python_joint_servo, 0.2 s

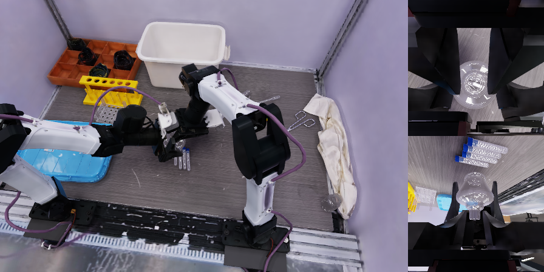R joints 34 106 88 -69 -21 100, 247 -18 143, -16 33 -93, -90 -43 0, 35. L joints -47 89 37 24 16 8, 248 -24 92, 38 -81 -45, -90 -43 1, 74. Camera -171 -168 828, 53 7 -85, 13 -99 0
right.servo_j([0.593, 1.856, 1.543, -1.205, -0.366, 1.739])
right.gripper.move(0.035)
left.servo_j([-0.827, 1.557, 0.652, 0.413, 0.278, 0.140])
left.gripper.move(0.074)

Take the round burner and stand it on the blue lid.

right.servo_j([0.504, 1.828, 1.578, -1.301, -0.354, 1.603])
right.gripper.move(0.036)
left.gripper.move(0.034)
